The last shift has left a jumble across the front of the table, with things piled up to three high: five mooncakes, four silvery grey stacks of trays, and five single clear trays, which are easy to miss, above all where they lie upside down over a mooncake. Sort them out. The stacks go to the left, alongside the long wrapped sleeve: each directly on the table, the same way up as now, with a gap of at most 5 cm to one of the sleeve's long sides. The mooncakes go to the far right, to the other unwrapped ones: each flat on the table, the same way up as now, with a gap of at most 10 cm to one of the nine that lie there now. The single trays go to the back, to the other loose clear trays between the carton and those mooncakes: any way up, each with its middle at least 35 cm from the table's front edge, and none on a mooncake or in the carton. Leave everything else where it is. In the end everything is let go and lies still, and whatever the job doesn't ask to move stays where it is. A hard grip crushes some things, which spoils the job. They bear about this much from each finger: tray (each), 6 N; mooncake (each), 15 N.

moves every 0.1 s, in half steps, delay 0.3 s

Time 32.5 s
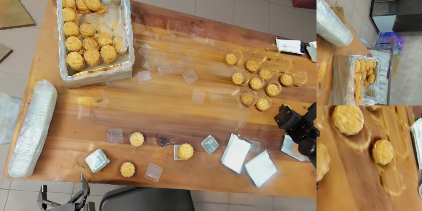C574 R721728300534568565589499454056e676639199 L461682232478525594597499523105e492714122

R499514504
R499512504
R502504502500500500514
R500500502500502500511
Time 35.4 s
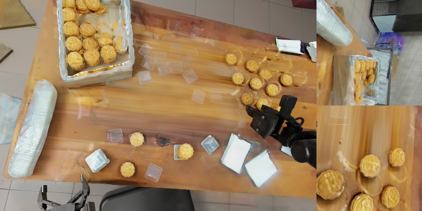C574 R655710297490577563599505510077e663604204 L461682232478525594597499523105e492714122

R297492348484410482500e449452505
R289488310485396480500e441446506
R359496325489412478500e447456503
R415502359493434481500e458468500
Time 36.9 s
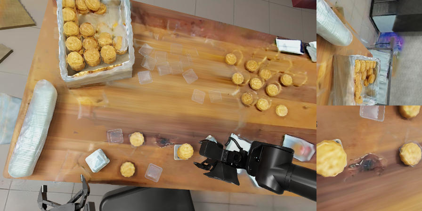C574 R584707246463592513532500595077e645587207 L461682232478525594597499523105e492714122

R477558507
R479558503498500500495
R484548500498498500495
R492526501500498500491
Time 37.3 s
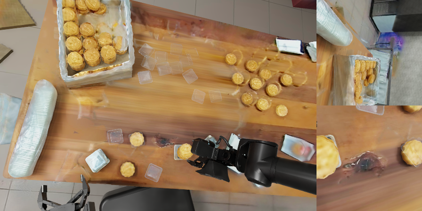C574 R580717247463592513532499595077e641593215 L461682232478525594597499523105e492714122

R498510500500500500491
R500502500500500500491
R500500502500500500491
R500500502500500500491
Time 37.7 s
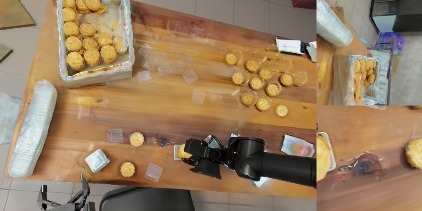C574 R577724247463592512531500595070e638599222 L461682232478525594597499523105e492714122

R500500500500500500491
R500500500500500500491
R500500500500500500491
R500500500500500500491
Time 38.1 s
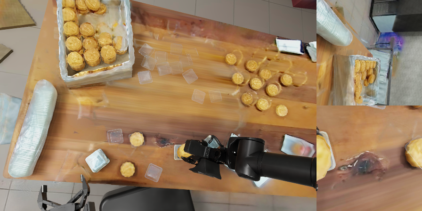C574 R577724248463592512531500595059e638599222 L461682232478525594597499523105e492714122

R500500500500500500495
R500500500500500500495
R500480500500500500495
R502460500500500500506
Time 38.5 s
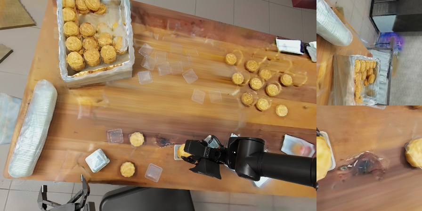C574 R577724248463592512531500595056e638599221 L461682232478525594597499523105e492714122

R507438505
R515426510
R526424516
R534426519
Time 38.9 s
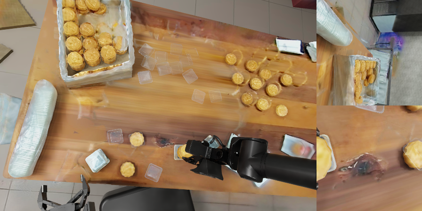C574 R578720247463592511531501595057e639596218 L461682232478525594597499523105e492714122

R522456513
R507482509
hold
hold
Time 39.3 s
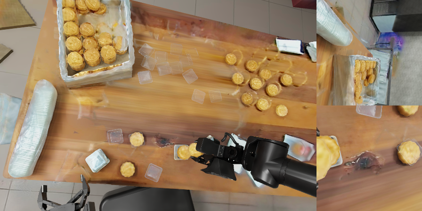C574 R582707249463592511531501595057e643588209 L461682232478525594597499523105e492714122

hold
hold
hold
hold
R507502509498506500500e500502502
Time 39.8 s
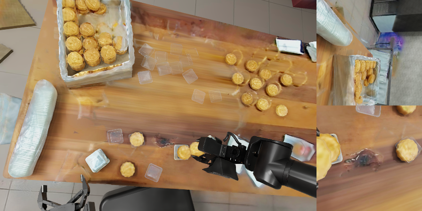C574 R583706249463592512531500595057e644588208 L461682232478525594597499523105e492714122

R528512530494520501500e503508507
R562526559490540501500e508520515
R600544579486558502500e515530520
R636556592484572502500e519540525
R676566596484582500500e522546527
R711570591486588498500e525550526
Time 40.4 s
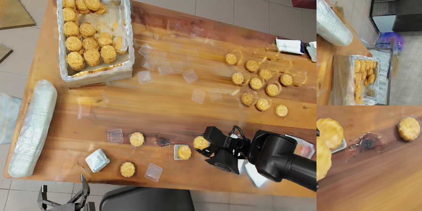C574 R591708257464592515549505587057e645590209 L461682232478525594597499523105e492714122

R742566577491590495500e525552524
R761556557495588491500e525552520
R766542536500582488500e526552514
R756526516504572484500e525548510
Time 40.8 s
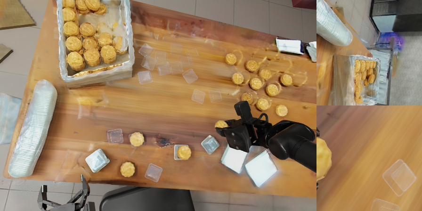C574 R626719276474594524589513544057e649598214 L461682232478525594597499523105e492714122

R732510503506562485500e521542507
R697496496508548485500e518536505
R648490493508534487500e514526502
R590492493505520491500e508516501
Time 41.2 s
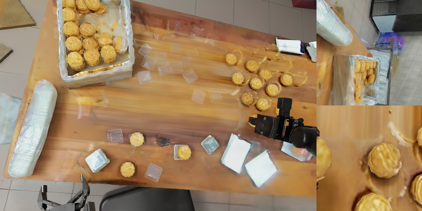C574 R676726284498594534599506490057e654607216 L461682232478525594597499523105e492714122

R537498495501508496500e504508501
R510502497
hold
hold
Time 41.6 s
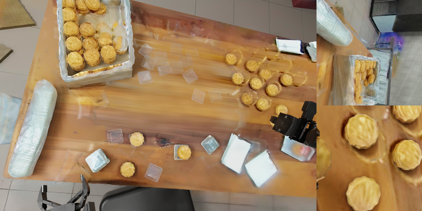C574 R701724284512592537595500469057e656612217 L461682232478525594597499523105e492714122

hold
hold
hold
hold
hold
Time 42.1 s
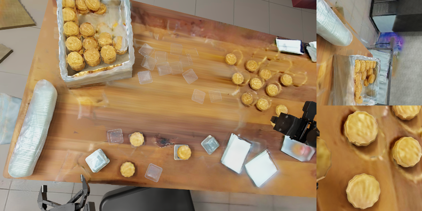C574 R702724283512592537595500468057e657613217 L461682232478525594597499523105e492714122

R506520501
R512540502
R512548500
R508544501
R504534503
R502528500
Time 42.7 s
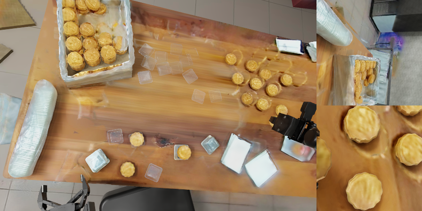C574 R703729284512592537595500468057e658617217 L461682232478525594597499523105e492714122

R502520500
R500514500
R500506500500500500514
R500502500502500500511
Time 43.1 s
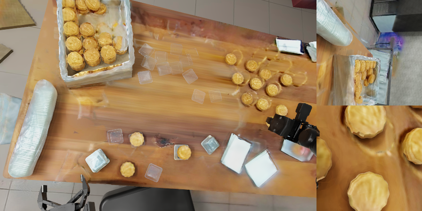C574 R704735284512592537595500468057e660622218 L461682232478525594597499523105e492714122

R502500500502500500507
hold
hold
hold
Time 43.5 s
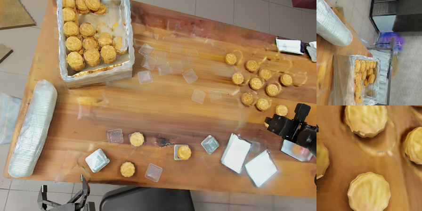C574 R704737284512592537595500468067e660623218 L461682232478525594597499523105e492714122

R497478495
R495458489
R493432489
R492418485
R494414483500500500511
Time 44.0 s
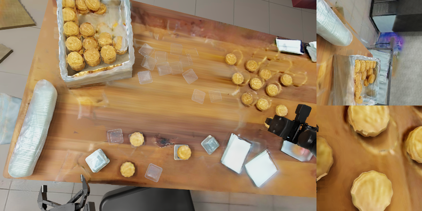C574 R704735282512592537595500468067e660621217 L461682232478525594597499523105e492714122

R495416481500500500511
R497450490502500498508
R498480498
hold
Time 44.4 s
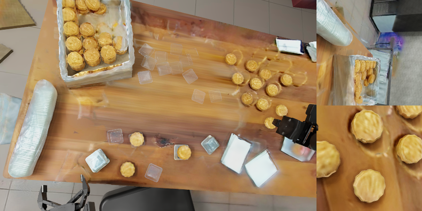C574 R702720279512592537595500469073e656608215 L461682232478525594597499523105e492714122

hold
hold
R481500505498496502500e495498503
R427504516495482503500e485488506
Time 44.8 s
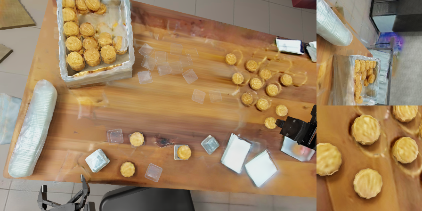C574 R702716278512592538595500469077e654603213 L461682232478525594597499523105e492714122

R350508529493462505500e469476508
R278506529489444508500e454464510
R223498517489426508500e440456510
R193488489489412505500e430450506
R186484449490402501500e425448501
